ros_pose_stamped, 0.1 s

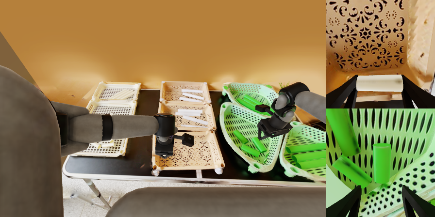R 470 -392 86, -1 0 -100, 21 -98 0, 52. L 408 52 69, 0 0 -100, -100 7 0, 54. Base. Camera 64 60 677, 70 0 -72, 0 -100 0
right_pose: {position: {x: 0.4696, y: -0.3917, z: 0.0858}, orientation: {x: -0.994, y: -0.107, z: 0.003, w: 0.002}}
right_gripper: {position: 0.0521}
left_pose: {position: {x: 0.4079, y: 0.0524, z: 0.0692}, orientation: {x: 0.682, y: -0.731, z: 0.002, w: 0.001}}
left_gripper: {position: 0.0537}
base: {forward: 0.0000, left: 0.0000, turn_left: 0.000}

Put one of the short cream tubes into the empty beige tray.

right_pose: {position: {x: 0.4698, y: -0.3928, z: 0.0839}, orientation: {x: -0.994, y: -0.106, z: 0.003, w: 0.001}}
right_gripper: {position: 0.0523}
left_pose: {position: {x: 0.4085, y: 0.0527, z: 0.0693}, orientation: {x: 0.682, y: -0.731, z: 0.002, w: -0.001}}
left_gripper: {position: 0.0470}
base: {forward: -0.0003, left: -0.0002, turn_left: 0.000}
